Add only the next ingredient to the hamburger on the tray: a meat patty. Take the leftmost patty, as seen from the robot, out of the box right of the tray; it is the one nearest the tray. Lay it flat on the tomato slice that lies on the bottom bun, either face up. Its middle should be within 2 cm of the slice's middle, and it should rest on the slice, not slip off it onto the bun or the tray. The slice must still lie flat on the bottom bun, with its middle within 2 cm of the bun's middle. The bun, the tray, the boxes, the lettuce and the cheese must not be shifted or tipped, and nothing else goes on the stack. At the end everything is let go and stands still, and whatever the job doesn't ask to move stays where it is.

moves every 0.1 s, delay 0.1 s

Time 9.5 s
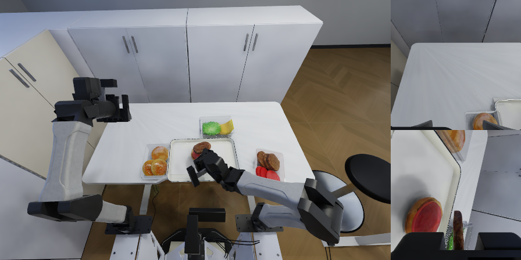C551 R511665355455546577474411538008 L424617365502567575600498500074

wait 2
R498502501
R496505503
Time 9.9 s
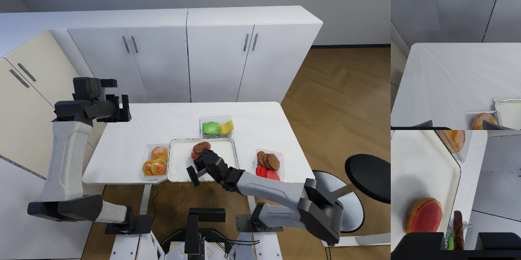C551 R511664355455545577475411537008 L424617365502567575600498500074

R494514505
R493522507
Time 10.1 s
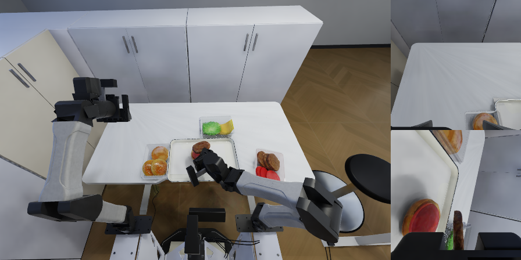C551 R509665356454543578476410536008 L424617365502567575600498500074

R495525506
R497524504498500498492
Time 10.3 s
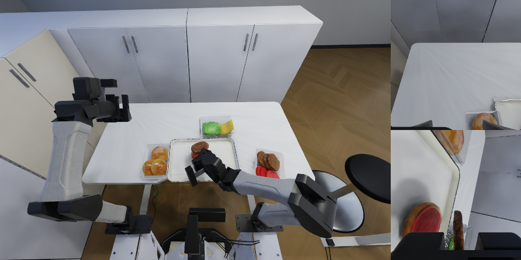C551 R508669357454544577475410537008 L424617365502567575600498500074

R500519503
R501516502
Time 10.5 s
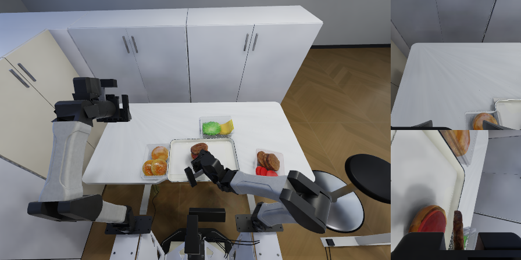C551 R508671357454544577475410537008 L424617365502567575600498500074

R502512501
R502509501
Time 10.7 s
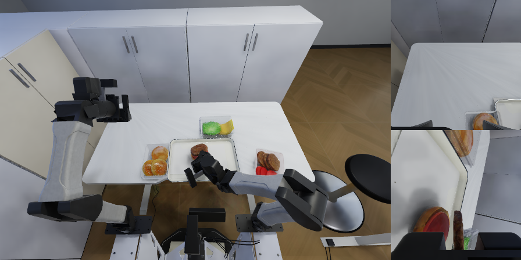C551 R508674357454545577475411537008 L424617365502567575600498500074

R502505502
R502504502
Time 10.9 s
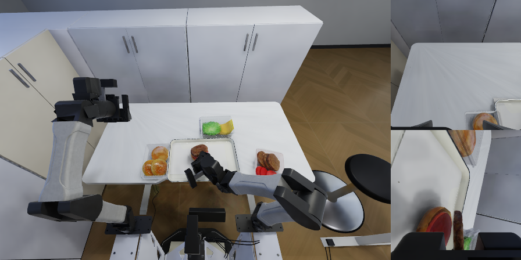C551 R508674357454545577475411537008 L424617365502567575600498500074

R502503502
R502503502
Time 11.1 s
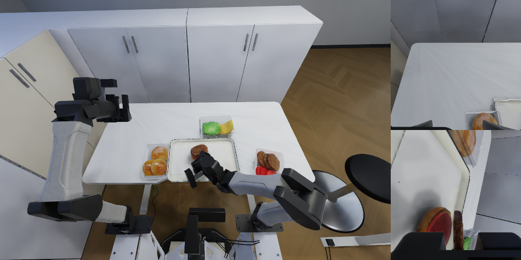C551 R508674357454545577475411537008 L424617365502567575600498500074

R502503502
R501503502
hold
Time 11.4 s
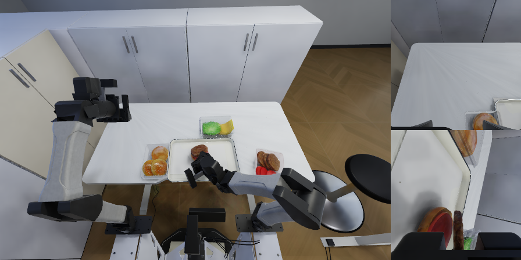C551 R508675357454546576474411537008 L424617365502567575600498500074

hold
hold
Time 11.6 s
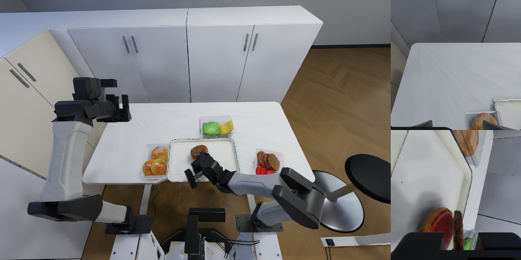C551 R507675357454546576474411538008 L424617365502567575600498500074

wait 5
R500499500500500500529
R500499500500500500529
